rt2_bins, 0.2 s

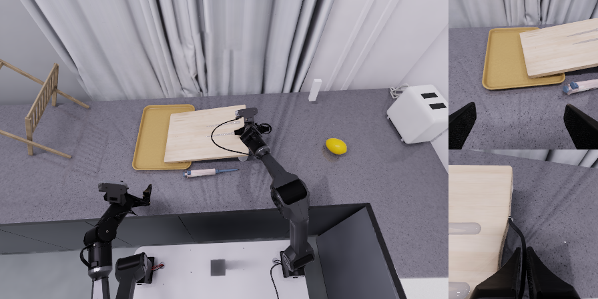R 533 -175 84, 69 -12 -72, -1 -99 15, 6. L 240 273 163, 86 -14 -50, -17 -99 -1, 99. Camera -100 -40 950, 52 -1 -86, -4 -100 -1

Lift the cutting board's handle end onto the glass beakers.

0 128 128 128 128 128 128 255 128 128 128 128 128 128 0
